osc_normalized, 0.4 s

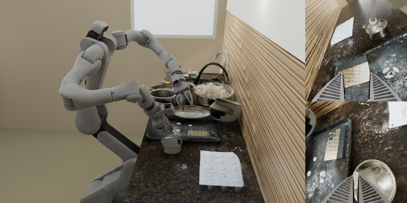R 280 -258 102, 42 48 -77, 6 -86 -50, 8. L 352 39 137, 29 -79 -54, -87 1 -48, 52. Base. Camera 369 -1748 816, -12 93 -34, 99 13 0

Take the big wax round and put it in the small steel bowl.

[-0.066, -0.138, -0.211, -0.071, 0.063, -0.092, 0.96, 0.008, 0.053, 0.077, -0.004, -0.018, 0.003, 0.12, 0.000, 0.000, 0.000]
